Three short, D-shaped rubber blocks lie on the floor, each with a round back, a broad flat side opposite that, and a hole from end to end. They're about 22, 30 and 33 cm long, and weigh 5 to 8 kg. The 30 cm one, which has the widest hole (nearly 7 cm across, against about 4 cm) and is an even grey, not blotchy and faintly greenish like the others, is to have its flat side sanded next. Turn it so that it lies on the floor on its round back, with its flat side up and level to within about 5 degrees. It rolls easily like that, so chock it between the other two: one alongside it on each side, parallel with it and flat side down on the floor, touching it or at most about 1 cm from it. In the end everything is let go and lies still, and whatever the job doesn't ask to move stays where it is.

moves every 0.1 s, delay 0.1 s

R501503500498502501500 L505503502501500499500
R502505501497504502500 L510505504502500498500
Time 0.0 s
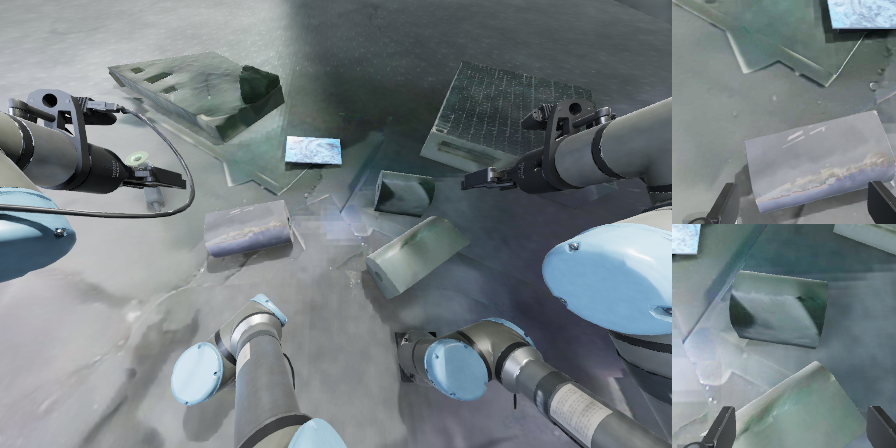C562 R590589325500588547600501499088 L408586321497587549600502501087

R506512503492510504500 L524513509504500495500
R508517504489514506500 L534519512505500493500
R512525505483521508500 L550529517507500490500
R514529506481525510500 L559533520509500487500
R516532507478529510500 L568537520509500484500
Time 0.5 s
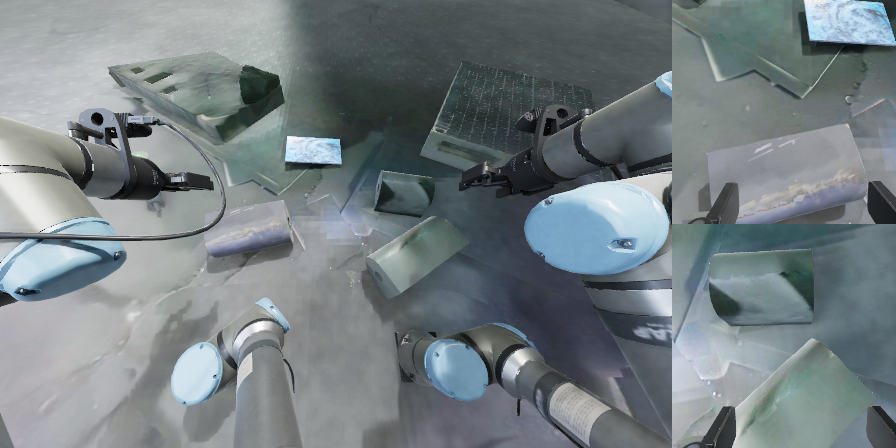C562 R593597326500595532597507478088 L422594326506583556600492501087

R516533507478530510500 L569537519509500483500
R515532507477530508500 L571538515507501481500
R515531507477530508500 L572538513507502480500
R515529508477530506500 L573537508505503479500
R515529508477531506500 L574536505504503478500
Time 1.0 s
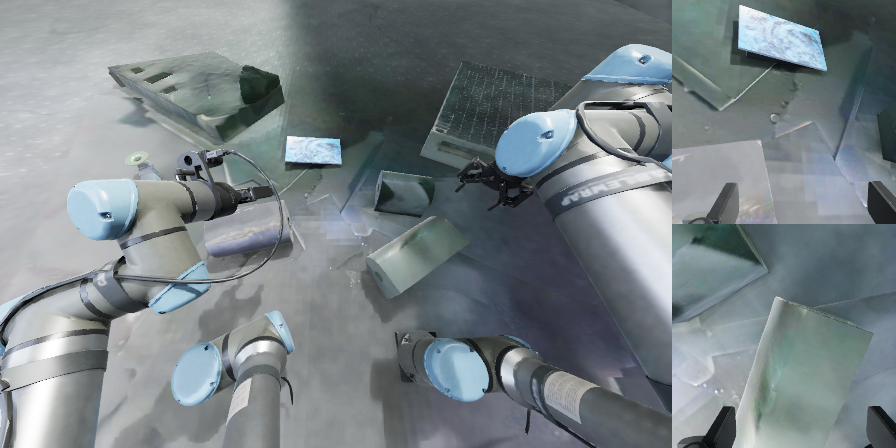C562 R600611329493600498575504434088 L454611333529570565593464497087

R515529508476530504500 L574535498502504477500
R515529508475530503500 L575535494500505476500
R514528509475528501500 L574534488498506476500
R513528509475528500500 L573533485496506475500
R513528509474527499500 L565530480494506476500
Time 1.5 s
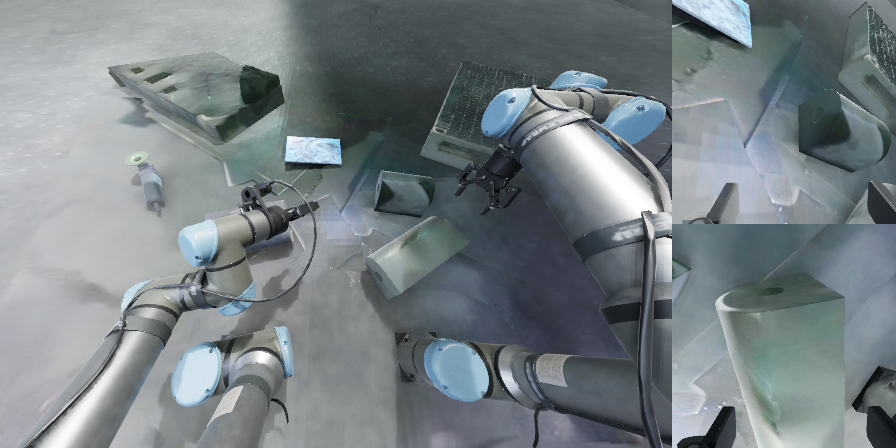C562 R607624332480592467538476410088 L487626331556553563574433490087

R513527509473527499500 L559528477492507478500
R513526509473525498500 L550526475491507481500
R512526509473524497500 L547525474491507482500
R511526509472521496500 L541524472491506484500
R511526509471521495500 L538524470490506485500
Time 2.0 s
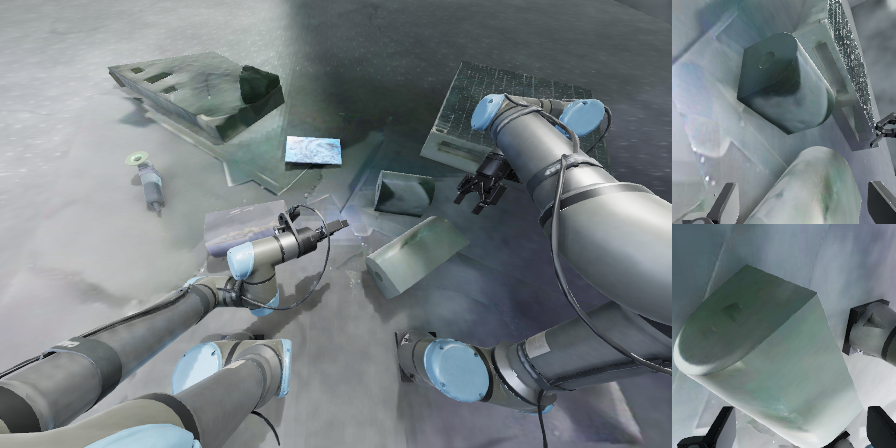C562 R612636336463573443501439421088 L512638321577539550548412494087

R510526508470519495500 L534524468489506486500
R510526508470518494500 L531524467489506487500
R508527507470516494500 L528524464489506488500
R507527507470514493500 L526524463488506489500
R506527506469513494500 L524524461488506489500
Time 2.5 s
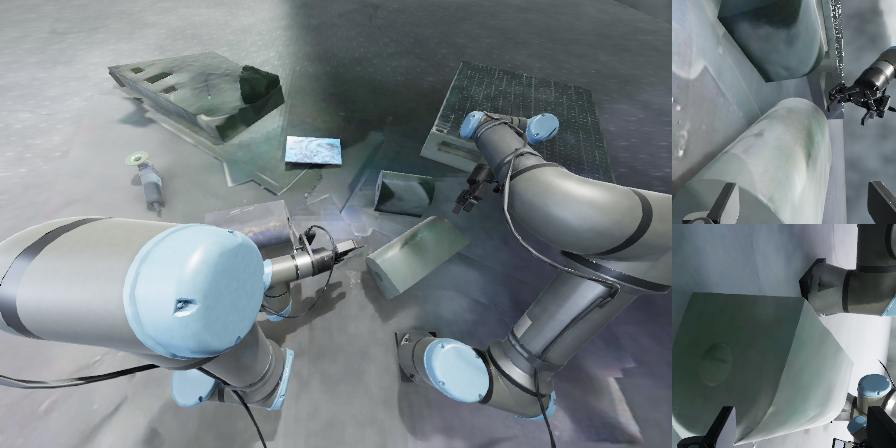C562 R617648339449546427477411460088 L526649306588529537529404505087

R505526506469511494500 L521523461488506490500
R504524504473509495500 L516520465490505492500
R502521503477506495500 L513517470491505494500
R502514502485504497500 L508512479494503496500
R501509501490502498500 L506508486496502498500
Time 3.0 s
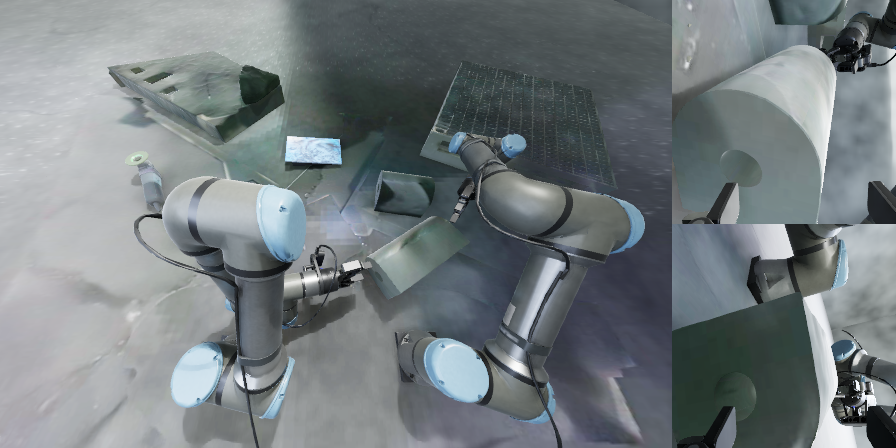C562 R618658341441517421467406504088 L534658290594522526517403519087

R501504501496501499500 L502503494
R500502500 L501501497
hold
hold
hold
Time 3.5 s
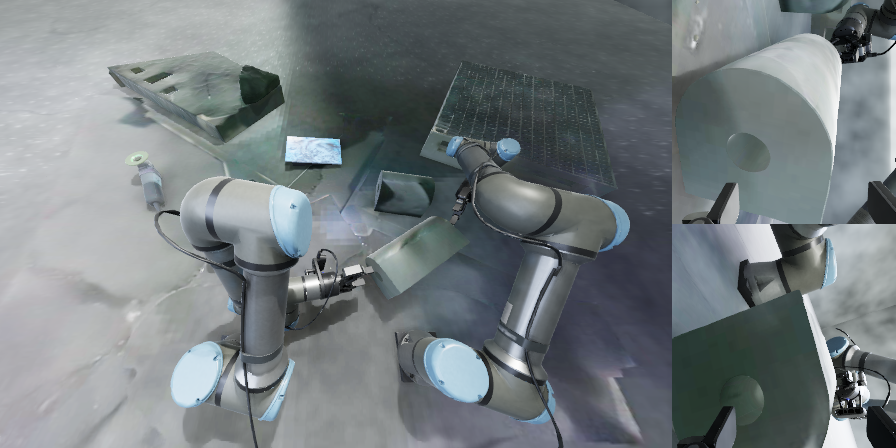C562 R619660341440513421466407510088 L535659287595521524516404521087

hold
R496503496 L507503502
R492505492 L513504503
R484507485 L524507506
R480507482500499500500 L529507508500499500500
R478505480 L531506510
R480503481 L528504511
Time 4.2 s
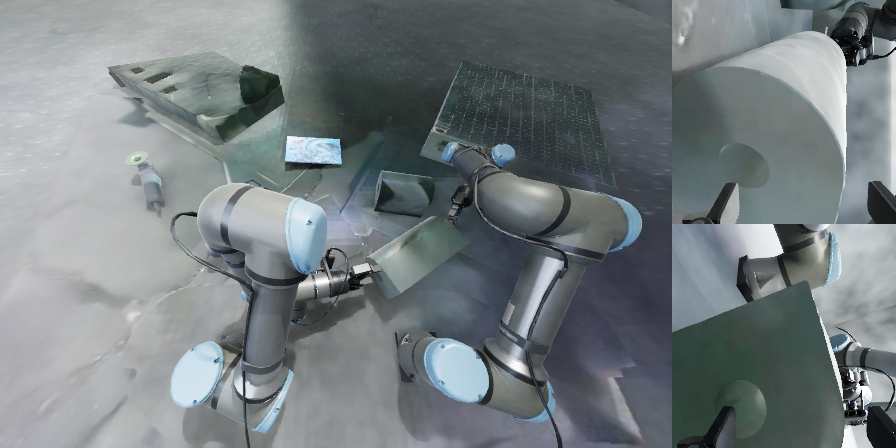C562 R613663336440513421466407510088 L543661290595521524516404521087

R483500484 L523503510
R485500486 L520501509
R489500491501499500489 L514501506500500500489
R492501493501499500489 L511500505500500500489
R496500497500500500489 L506500502500500500489
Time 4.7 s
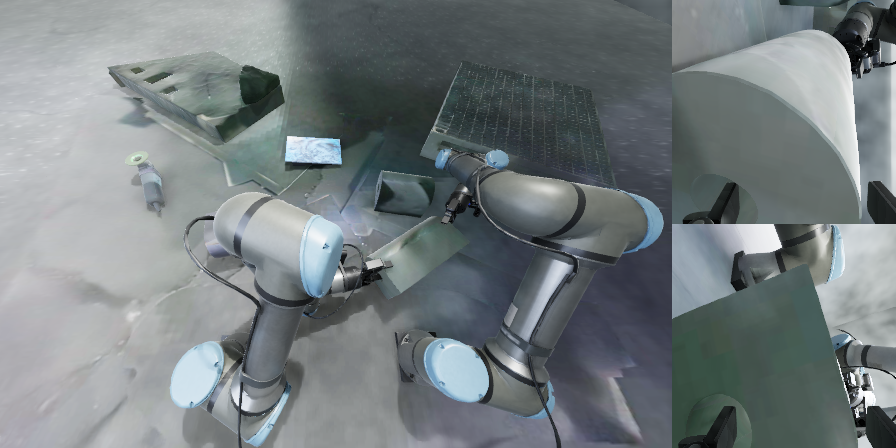C562 R606663330441513420466407510082 L552663293594522525516404522082

R498499498 L503499501
hold
hold
hold
R500500500500500500493 L500500500500500500493
R500500500500500500493 L500500500500500500493
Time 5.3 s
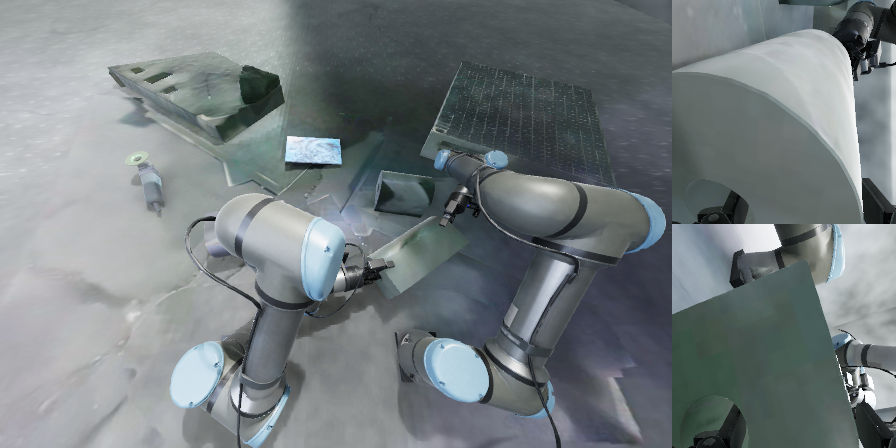C562 R605663329441513421466407510076 L553663294594522525516404522076

R500500500500500500494 L500500500500500500493
hold
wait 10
R501500500501500500494 L501501500500500500492
R500500500501500500494 L501501500500500500492
R500500500500500500494 L500501500500500500492
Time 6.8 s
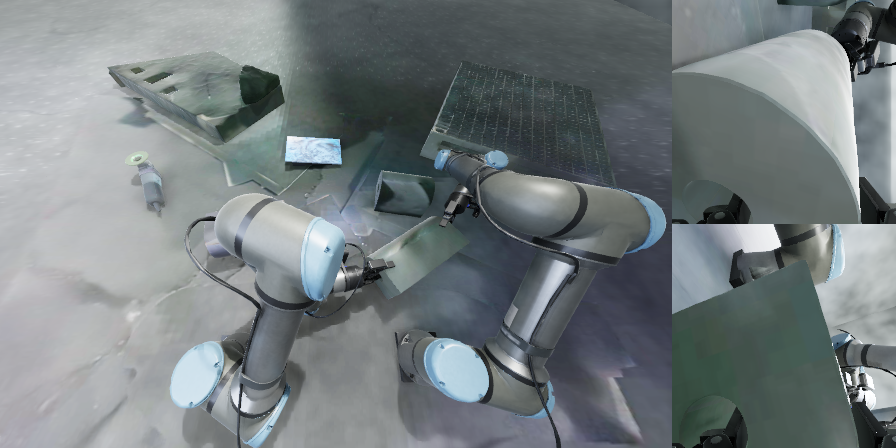C562 R605663329441513421466407510071 L553662294594521525516404521071

hold
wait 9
R500498500500500500490 L500498500500500500489
R500496500 L500496500
R500494500 L500494500
R500493500 L500491500
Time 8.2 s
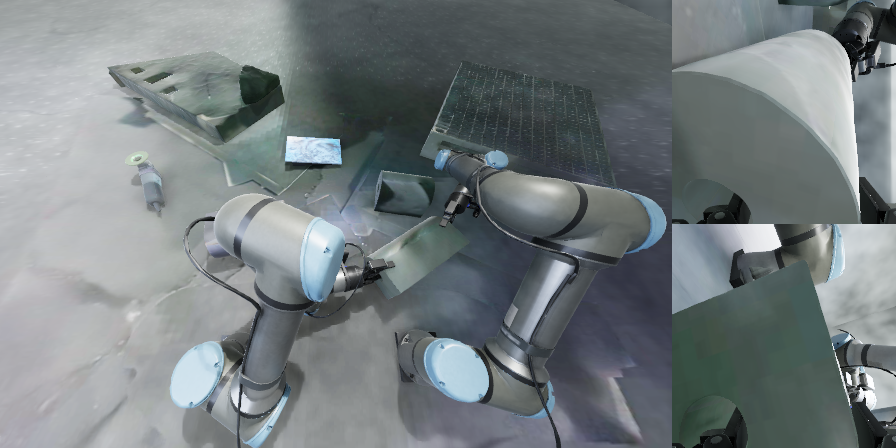C562 R605663329441513421466407510071 L553662294594522525516404522071

R500490500 L500489500
R501488500 L501487500
R501487500 L501486500
R500486499 L500486500
R500487498501501500490 L499487501
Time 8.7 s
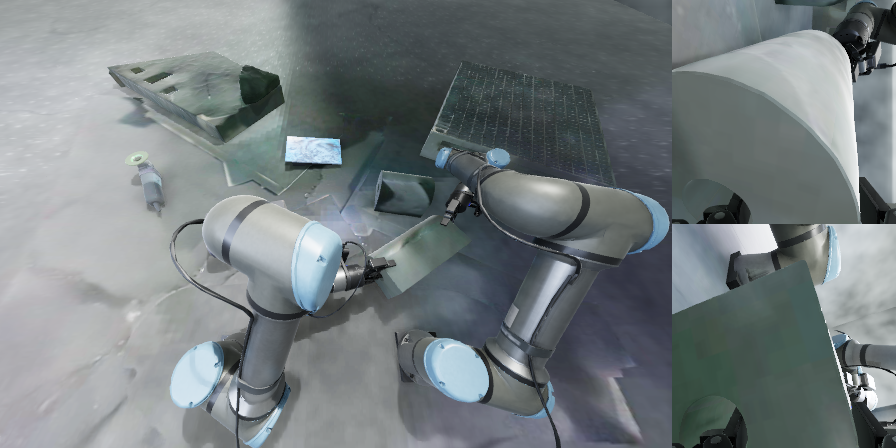C562 R605661329441513421466407510071 L554659294594522525517404523071

R500487498 L498488501502502499490
R501487495503503502490 L497487502504504501490
R502485494505504503490 L496486502506505502490
R503482490509506505490 L496483501510506504490
R503481489511506506490 L495483502512506505490
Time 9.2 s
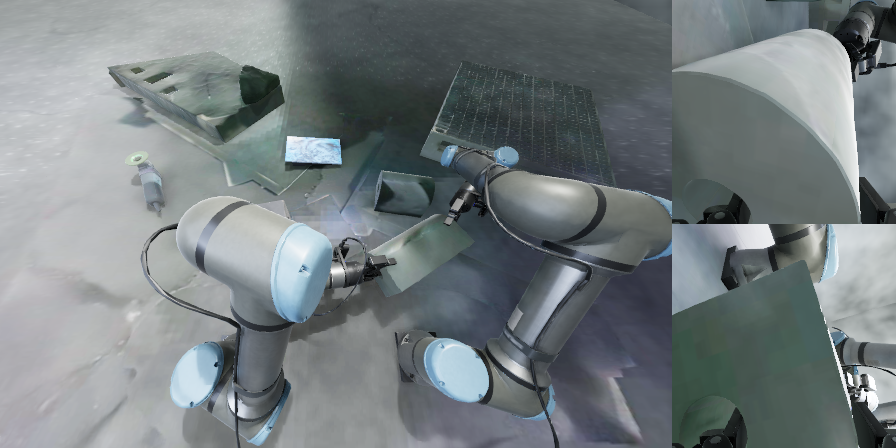C562 R606657328437515424468405507071 L552656294595524522520404518071

R503482486514508508490 L494483501515507507490
R503482485515508508490 L494484501517508507490
R503483482518509509490 L493486501520509508490
R502484482520509509490 L493486502521510508490
R501487480522510509490 L492489502523510508490
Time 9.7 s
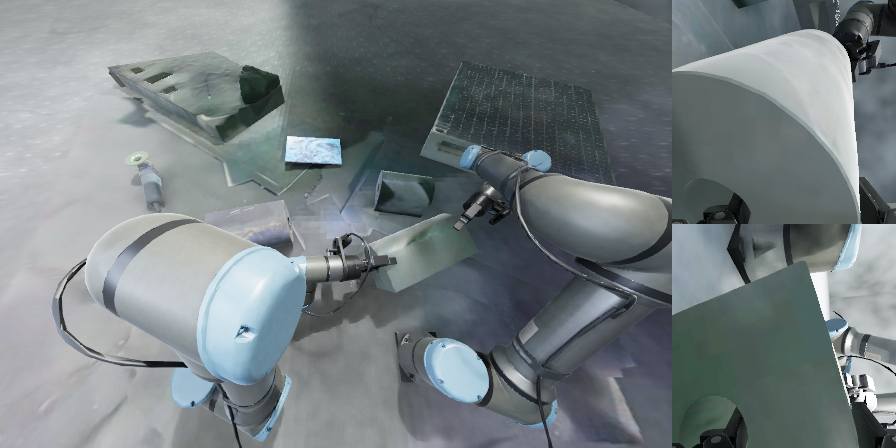C562 R607651321427523436480403488071 L550650295594530517532406492071

R500488479524511508490 L491491502524511508490
R499492478525511508490 L490495503526511507490
R498495478526511508490 L490498504527511507490
R497501479527511507490 L490502505528511506490
R496503479527512506490 L490504506528511505490
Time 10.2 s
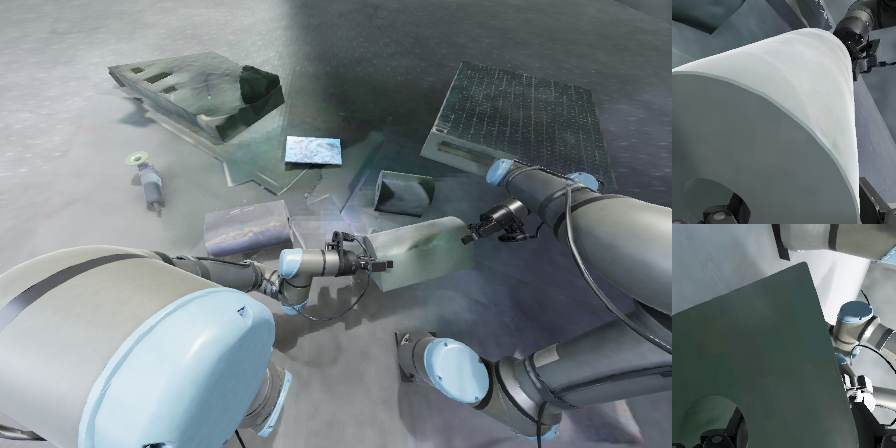C562 R607649312414533460487412455071 L546649296592536513538421452072

R494507481527512504490 L489508507528511504490
R494509482527512504490 L489510508528511503490
R493512483527511503490 L489513509528511502490
R493513484526511502490 L490514510527511501490
R492515487524511501490 L491515510525510500490
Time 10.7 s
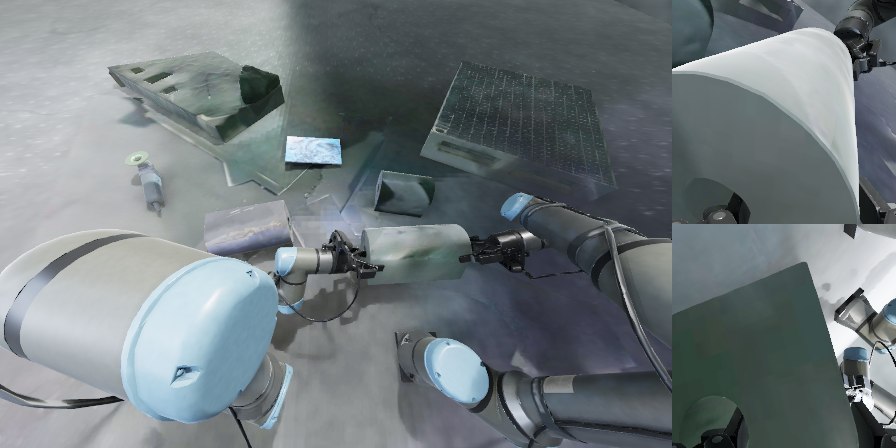C562 R604654303408538491481436425070 L541655299593536512530450419072

R492515488523511500490 L492515510524510500490
R492516491521510500490 L492516510521509499490
R493516492519509499490 L493516510520509498490
R494515494515508499490 L495515510516507498490
R495514495513507499490 L496513509515507498490
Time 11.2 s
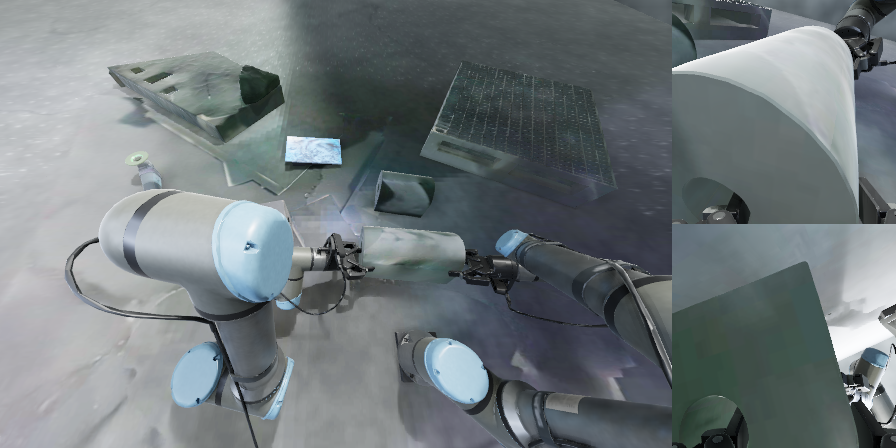C562 R600663297409537516469462413070 L537664302594532509517478404072

R496511497510506499490 L497510508510505498490
R497509498507505499490 L497507507508505498490
R499505500504504500490 L499503505504503499490
R500503501502503500490 L500501503503503499490
R501500503 L500499502
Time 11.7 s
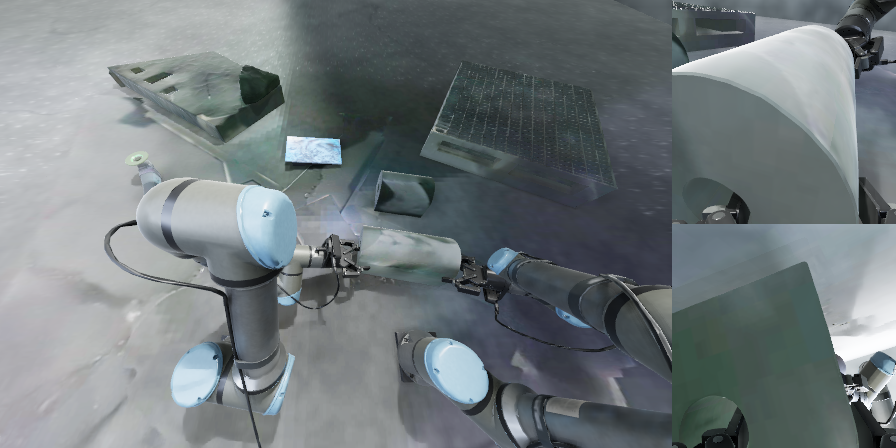C562 R598668294410536526463472412070 L536670305595530506510488401072

R501499503 L500498502
R501498504 L500496501
R501498504 L500496501
R501497504 L500496501
R501497504 L500495501
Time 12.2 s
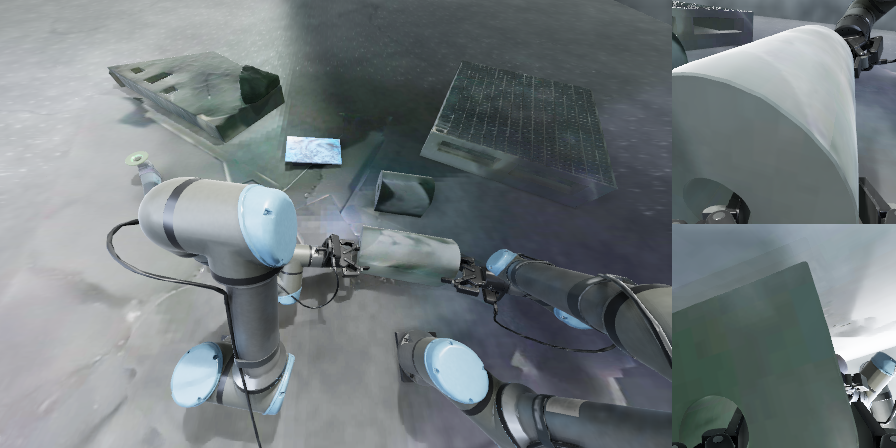C562 R598669294411536527462472412070 L536671305595530505509488401072

R501497504 L500495501
R501497504 L501495501
R501497503 L501495501
R501497503 L501495501
R501497503 L500495501
R501497503 L500495501
R501497503 L500495501
R501497504 L501495501
R501497504 L501495501
R502499504 L501497500
R502501505503500500490 L501498500503499500490
R502504506503500501490 L501501500504499500490
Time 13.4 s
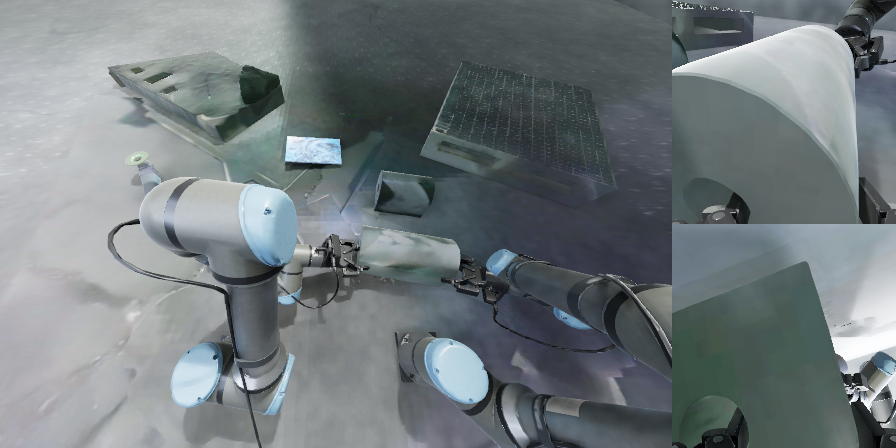C562 R598669294411536527462472412070 L536671305595530505509488401072

R502506506504499501490 L501502500504498500490
R502505505 L501502499
R502504505 L501501500
R501502504
R501501504 L501499501
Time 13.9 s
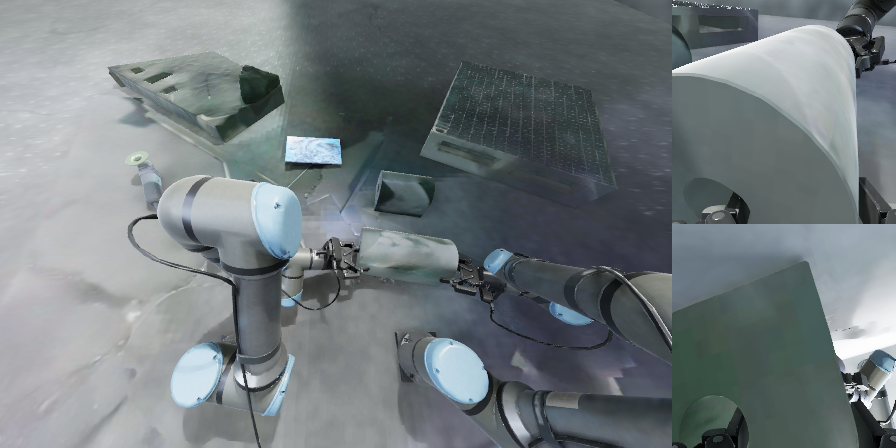C562 R598673295410534526464473411070 L536674305595531508512490401073

R501500503 L500498500
R501500502 L500499500
L500499500501501500490
R501500501500500500490 L500500500
hold
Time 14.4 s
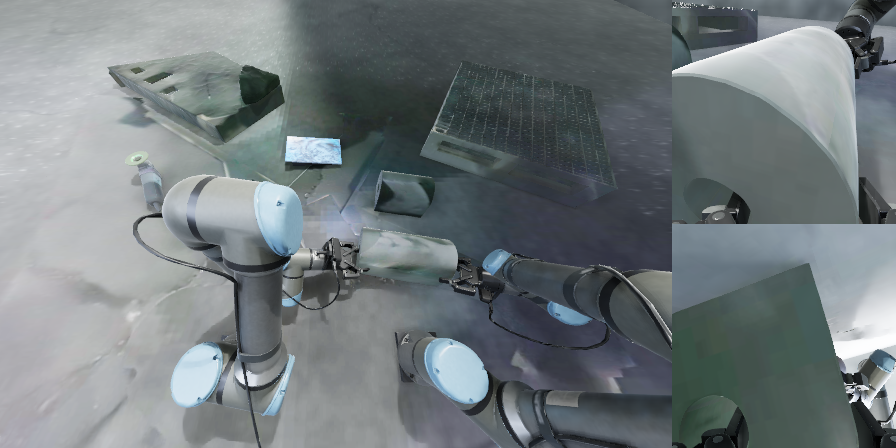C562 R598673295410534526464474411070 L536674305595531508511491401072

R500500500 L500500500
R500500500500500500518 L500500500500500500515
R500500500500500500518 L500501500500500500515
R500500500500500500518 L500501500500500500515
R500500500501500500507 L500501500500500500508
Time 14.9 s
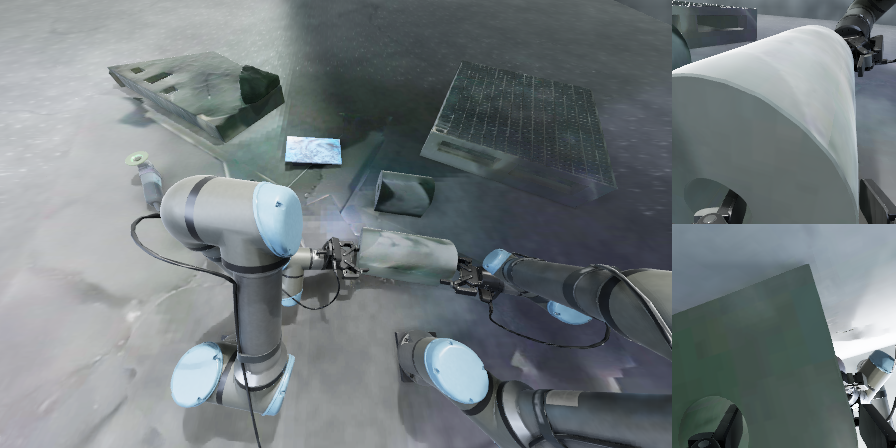C562 R598673295410534526464473411084 L536675305595531508511491401083

hold
hold
hold
hold
R505499499 L495499500
R511498498 L489498500
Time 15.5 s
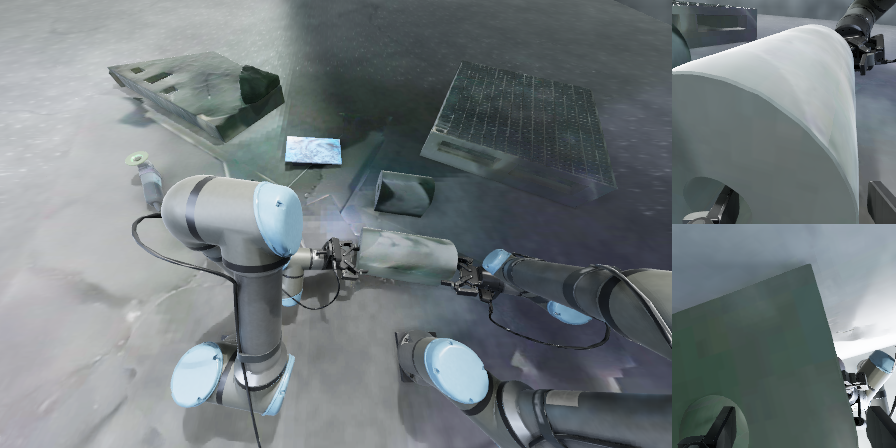C562 R598673295410534526464474410087 L536675305595531508511491401087

R526493497 L477495501
R536489497501500498500 L470493502
R539470509503500494500 L462484511504498500500
R533453521504500491500 L460476520508497501500
R514439535504498490492 L456469528511495501500
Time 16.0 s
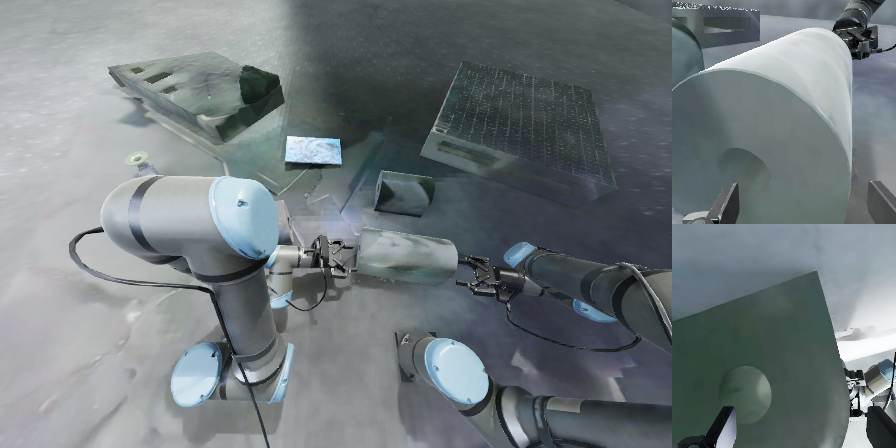C562 R611667296411537527463476410087 L524671308595531509512493401087

R498437539502497492492 L455467529512495502500
R471447542497494495492 L450468531512493502500
R457456541494492498500 L446468531512493503500
R439474537489489501500 L438471533510491503488
R434482533488489502500 L433471534509490504488
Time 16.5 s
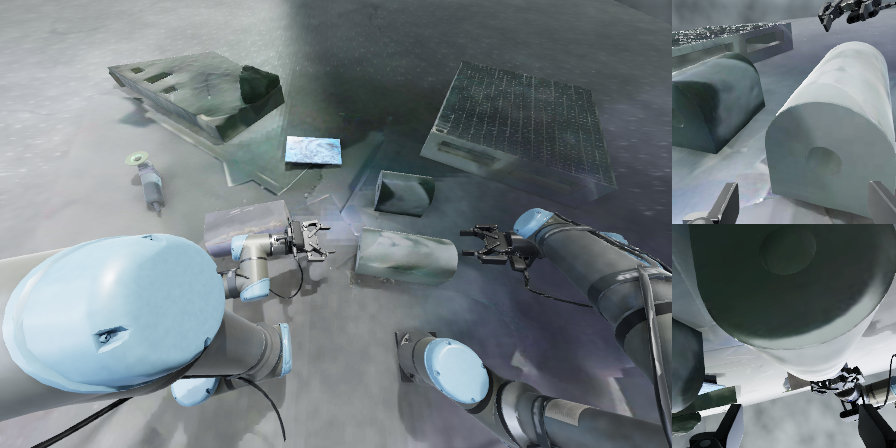C562 R603643313413545518469476408079 L502657322592531524521511403087

R427494527485488502500 L426475535505489504489
R426498524486488502500 L424479533502489504500
R424504521486487501500 L421482530497489502500
R425507518486488501500 L421484528494490500500
R424510516487487500500 L419485523491491497500
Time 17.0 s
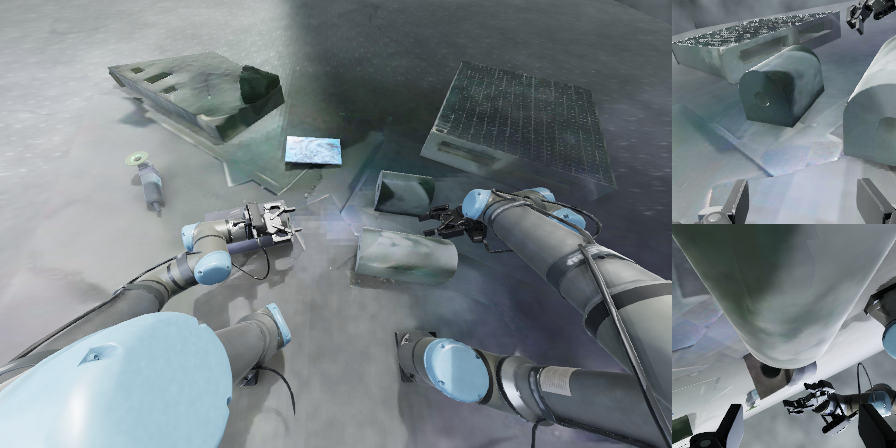C562 R571641325410543492487455411079 L469647337585534540537515408076

R425512514488487500500 L418486520489493496500
R424514515491487499500 L417487514488494494500
R425515515493488500500 L417487512487495493500
R425516517496488500500 L417489507488496491500
R427517519498488501500 L416491504488498490500
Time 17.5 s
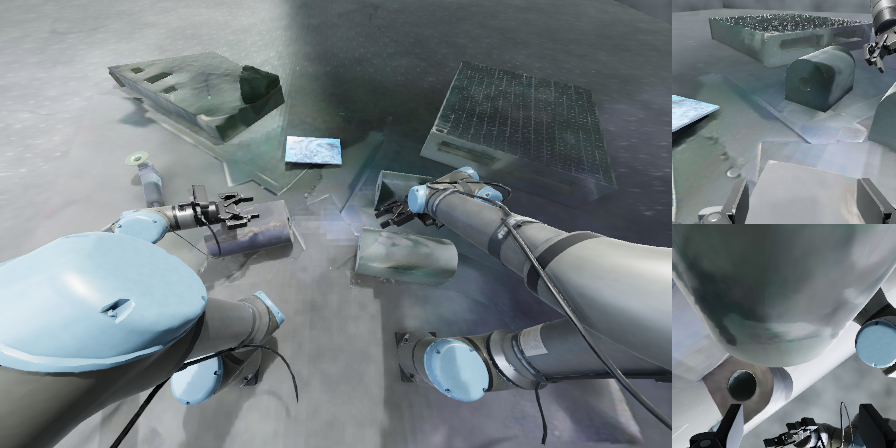C562 R537648332414540467503442419079 L432641345584535542546495412076

R427519522502489502500 L415496499489501488500
R428520523504489503500 L415499497490503488500
R429521524508489505500 L419507493494506488500
R430522525510488506500 L422514492496508488500
R431525526514488508500 L432528490501511490500
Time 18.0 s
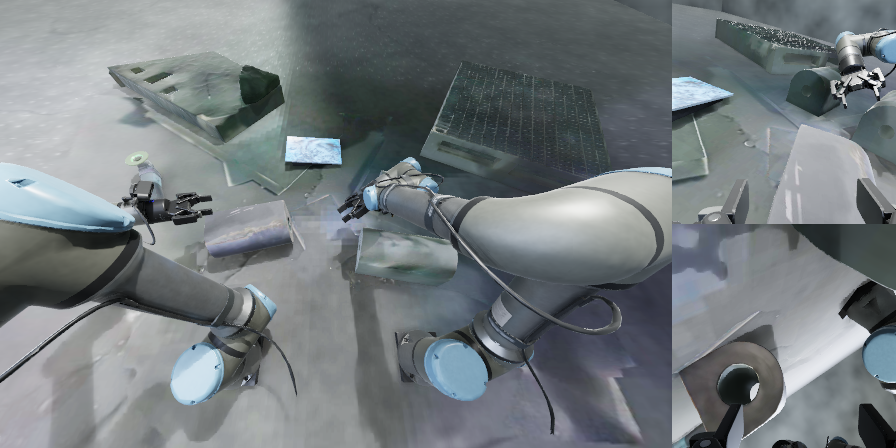C562 R504656343420539455520447418079 L394641345591525534540474412076

R431527528517488509500 L439537490504513491500
R433528528521488511500 L455552488511516494500
R435528528523488512500 L465562488514518495500
R446525524522489511500 L483562489516517498500
R455522521520490510500 L492556492516516499500
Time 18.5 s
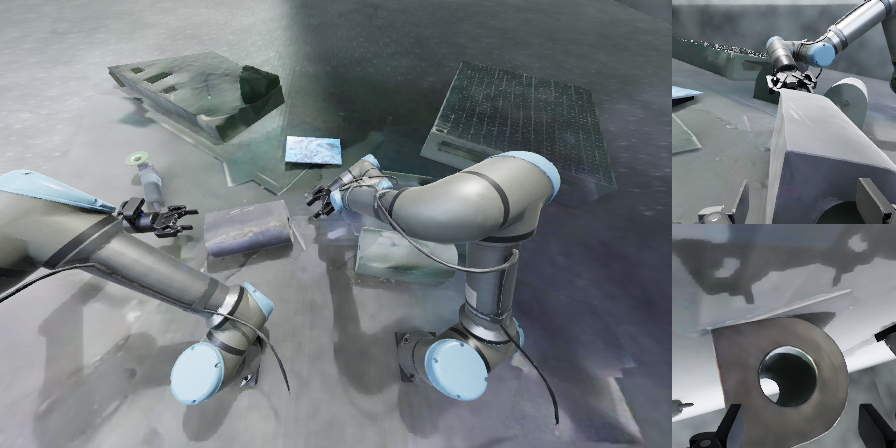C562 R474669355423541452542477412079 L371661340598512514516482403076

R471515514514493507500 L500538494512511500500
R479510510510495505500 L501526496508507500500
R491505504505498502500 L502510498503502500500
R495502502 L501504500
hold
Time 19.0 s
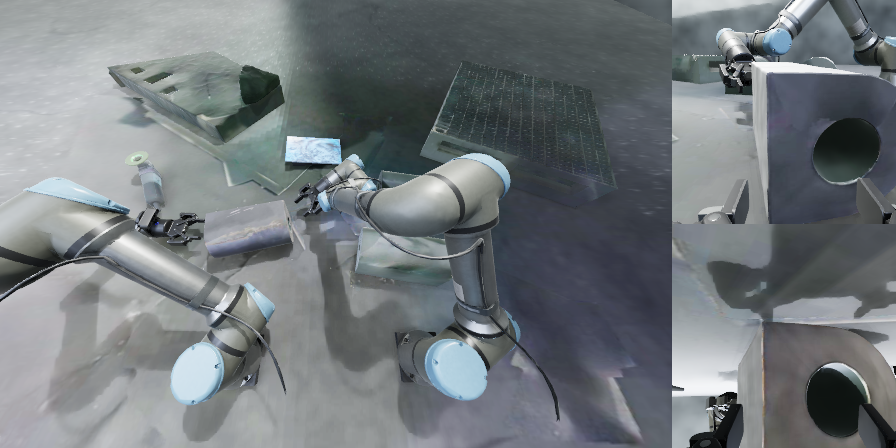C562 R464674361423543453551497414079 L371675338599510502503497400076

hold
hold
R494502498 L506500501
R488503496 L513500502501501500500
R479506492501500500500 L523501503
R475507490 L528500504502501501500
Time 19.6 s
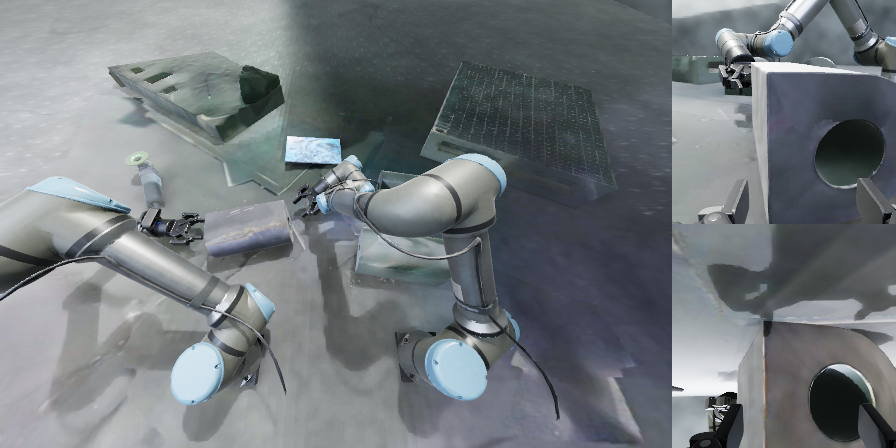C562 R461675360423543453551497414079 L374676339600510502502497400076

R473508489 L530500504
R475508489 L528500504
R478506491 L524500503
R481505492 L521500503
R486503495501500500482 L515499502500500500481
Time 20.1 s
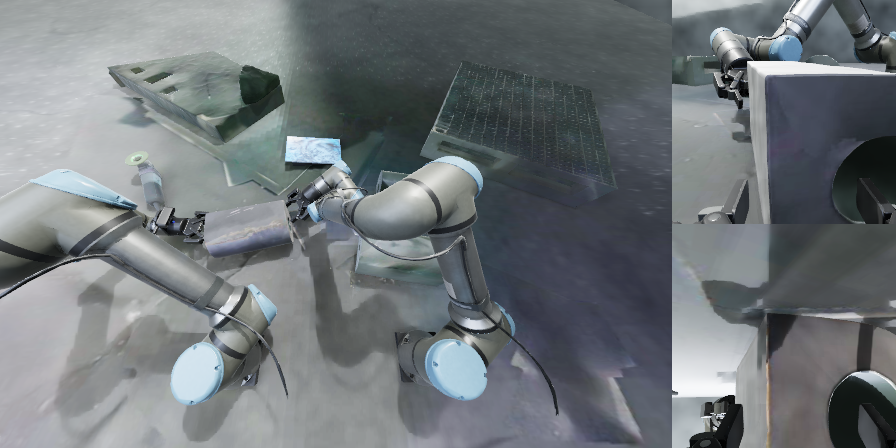C562 R450678356423544453551498414079 L386676340599510502502498400076

R490503496501500500482 L511500502500500500481
R495501498501500500483 L506499501500500500482
R498501499 L503499500
hold
hold
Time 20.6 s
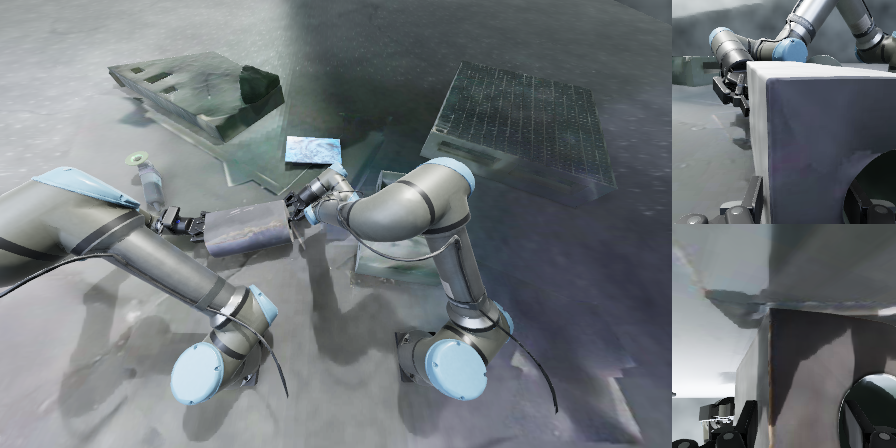C562 R447679354423544454551499414061 L389676341599510501502498400057

hold
hold
hold
hold
R500500500500500500494 L500500500500500500494
R500500500500500500494 L500500500500500500494
R500500500500500500494 L500500500500500500494
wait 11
R500500500500500500495
R500500500500500500495
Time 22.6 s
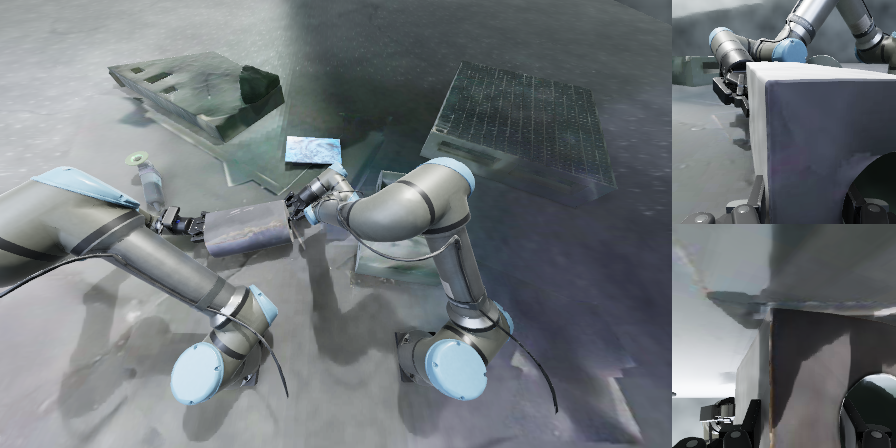C562 R447679354423544454551499414055 L390676341599510501502498400051

hold
hold
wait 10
R500499499499500500490 L500499500500500500491
R500497499 L500498500500500500491
R500494499 L500496500500500500491
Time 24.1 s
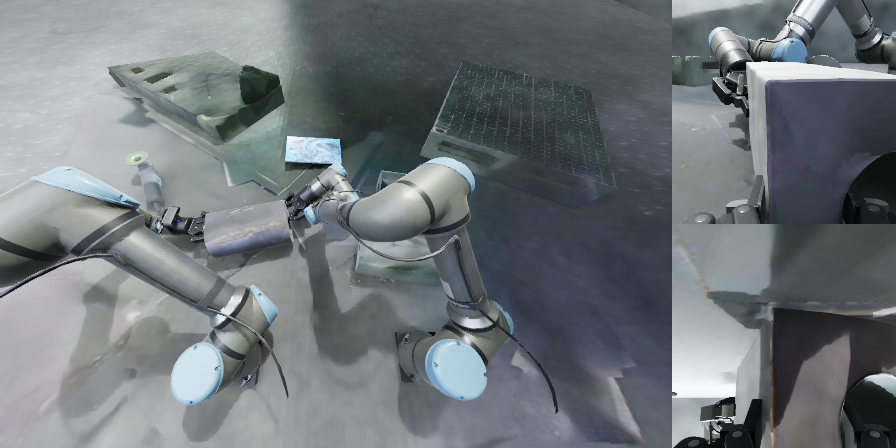C562 R446679355423544454551499414053 L390676341599510501502498400051

R500491499 L500494501
R500488500 L500491501
R500500500 L500500500
R500500500500500500490 L500500500
R500506500 L500509499
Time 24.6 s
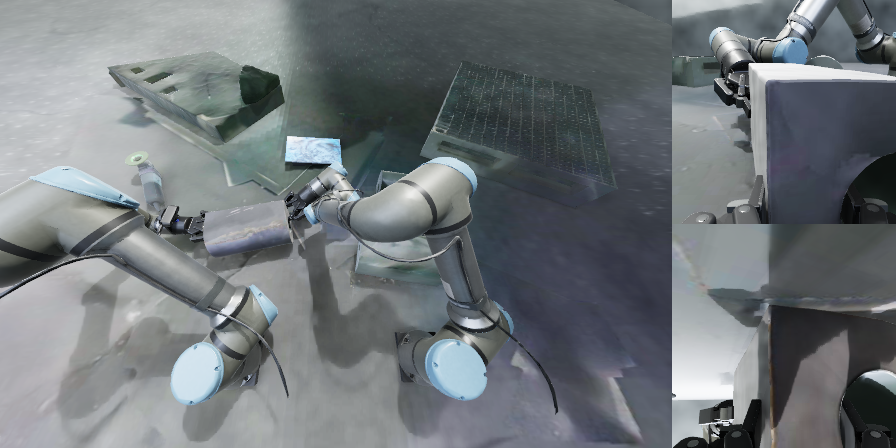C562 R447678354423544454551498414054 L389675341599510502502499400050

R501505500 L501511499
R500504500 L500510499
R500503500 L499505499
R500503500 L499510499
R500507500 L500515499
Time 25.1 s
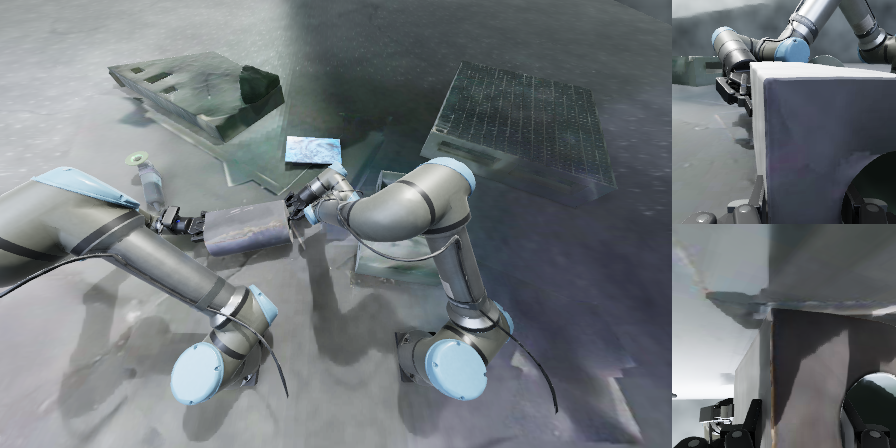C562 R447679355423545454551498414054 L389676341599510503503498400050

R500512500 L500520498
R500511500 L499518498
R501511500 L500526498
R499512502 L499523498
R498517502 L500531497
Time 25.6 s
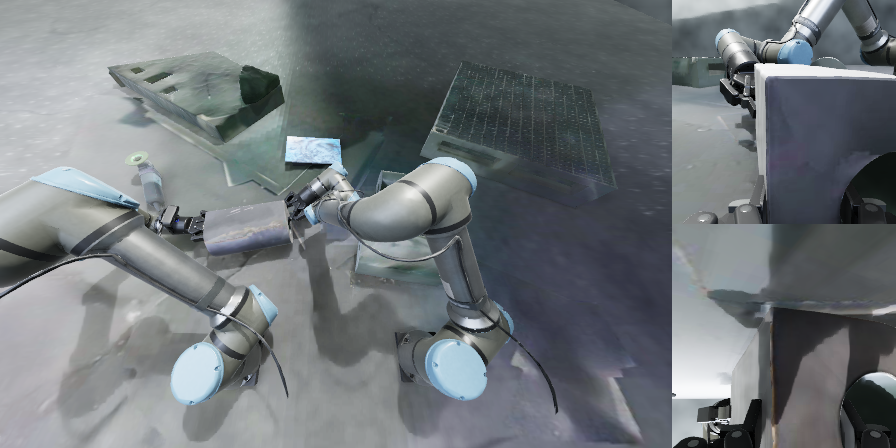C562 R447678354423544454551498414054 L389676342600509504504498400049

R499515502 L499526496501503502490
R499515502 L500525496
R499515502 L500528495501503502490
R497517502 L500526495501503502490
R498516503501500498534 L500529494501504502540
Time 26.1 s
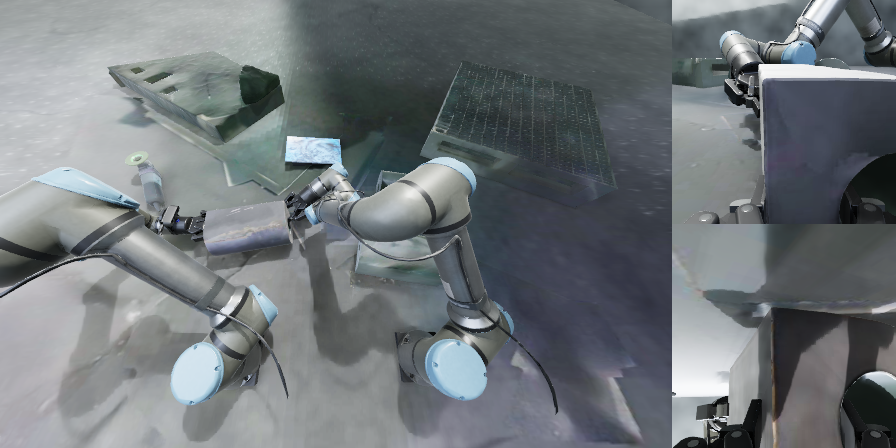C562 R447678354423543453551497414054 L389676343600509505505497400048

R500500500500500500534 L500500500500500500539
R500500500500500500533 L500500500500500500540
R501501500500500499522 L500500500500500500529
R500499500500500500509 L500497500500500500518
L500500500500500500506
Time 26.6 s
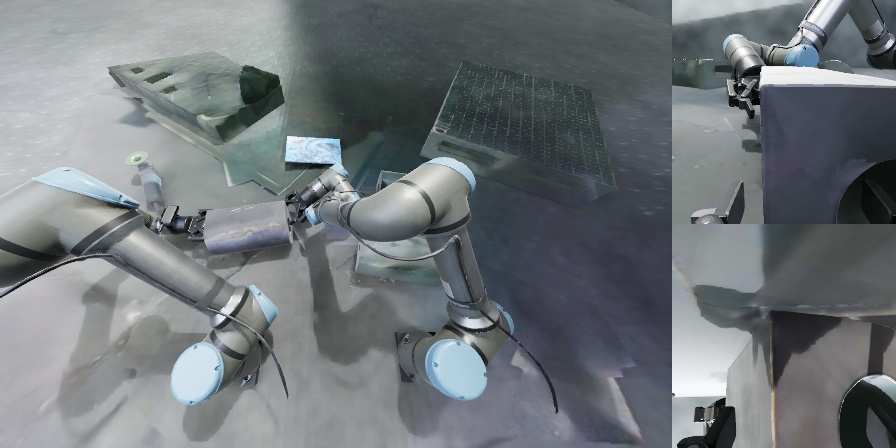C562 R447679354423543453551497414088 L389675343599508506506497400084

R500498501
hold
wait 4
R499499500501499500500 L500501499500504502500
R498499499 L501502499501508504500
R498499499502499499500 L501503500501511505500
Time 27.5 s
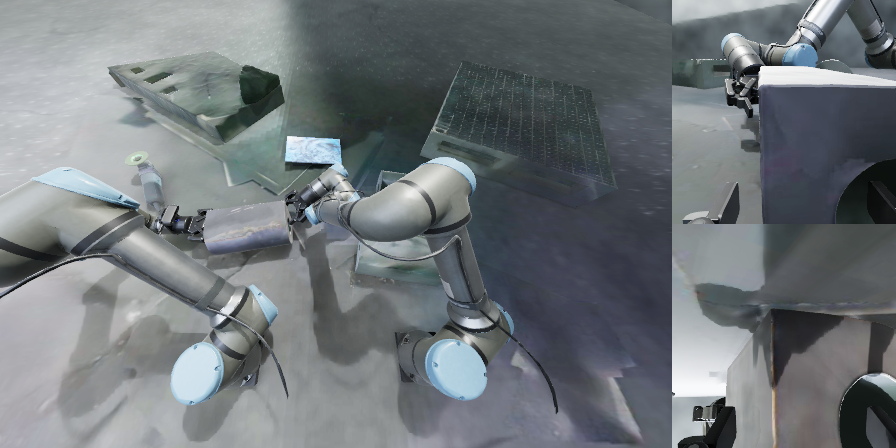C562 R447679354423543453551497414087 L389675343599510503504498400087

R497500499502499499500 L501504500501511505500
L500503500500507503500
L500502500500503501500
hold
hold
